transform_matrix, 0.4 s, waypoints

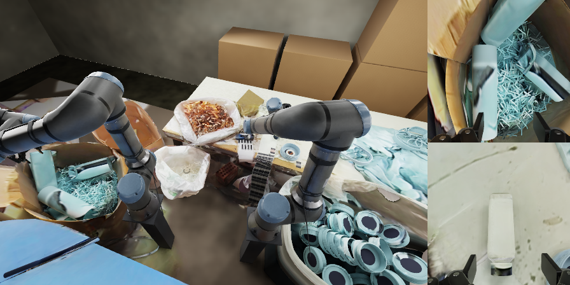R 586 -412 100, 36 -37 -86, -72 -70 0, 79. L 90 854 202, 5 17 -98, 97 -26 1, 62. Camera -351 -112 952, 66 10 -74, 15 -99 0
right matrix: 0.598 -0.718 0.356 0.586 -0.615 -0.696 -0.370 -0.412 0.514 0.002 -0.858 0.100; gripper: 0.079
left matrix: 0.253 0.966 0.051 0.090 0.951 -0.259 0.167 0.854 0.175 0.006 -0.985 0.202; gripper: 0.062

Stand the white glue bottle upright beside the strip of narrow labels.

right matrix: 0.584 -0.718 0.379 0.627 -0.601 -0.696 -0.392 -0.444 0.546 0.001 -0.838 0.023; gripper: 0.080
left matrix: 0.253 0.966 0.050 0.090 0.951 -0.258 0.168 0.854 0.175 0.005 -0.985 0.202
